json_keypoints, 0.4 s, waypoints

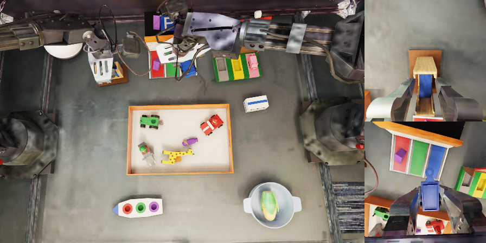R 214 -28 110, 23 7 -97, 29 -96 0, 34. L 220 212 41, 0 0 -100, 99 13 0, 33. Camera -108 -17 725, 22 1 -98, -4 -100 -2
{"right": {"points": [186.7, -36.5, 226.9, 206.5, -2.7, 110.3, 222.2, -54.0, 110.5]}, "left": {"points": [219.7, 212.7, 160.8, 246.4, 215.5, 40.9, 194.0, 208.9, 40.7]}}

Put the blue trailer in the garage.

{"right": {"points": [211.9, -39.3, 227.9, 239.5, -14.7, 111.8, 244.9, -57.2, 111.9]}, "left": {"points": [219.6, 212.6, 160.8, 246.5, 215.6, 40.9, 193.9, 208.9, 40.7]}}
